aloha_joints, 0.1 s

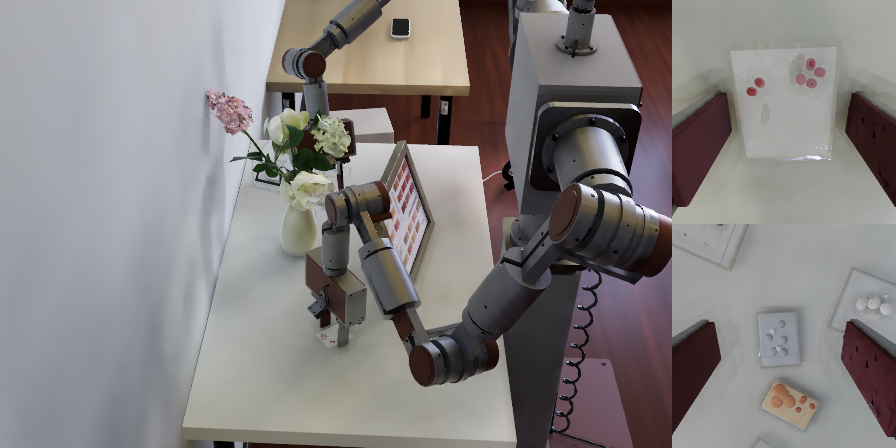R joints -8 53 -19 -78 109 61 -81, 453 -326 45, -13 30 -95, 91 41 1, 62. L joints -112 -99 146 -98 -14 117 -98, 413 127 15, 1 0 -100, 58 -81 0, 58. Camera 339 1498 1289, 4 -80 -59, -100 -5 0
[-1.949, -1.733, 2.555, -1.710, -0.240, 2.042, -1.708, 0.69, -0.141, 0.926, -0.327, -1.363, 1.897, 1.065, -1.417, 0.74]

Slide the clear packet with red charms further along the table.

[-1.953, -1.724, 2.566, -1.708, -0.252, 2.031, -1.719, 0.63, -0.139, 0.925, -0.327, -1.369, 1.898, 1.065, -1.412, 0.72]
